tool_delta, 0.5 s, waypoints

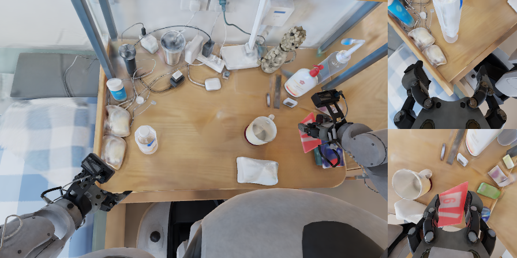R 466 709 209, -13 88 46, 97 1 26, 60. L -138 697 33, 44 71 55, 79 0 -62, 112. Camera 834, 12 96 24, 99 -12 0

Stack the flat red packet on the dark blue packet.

R423604473486501522477 L500500500500500500501
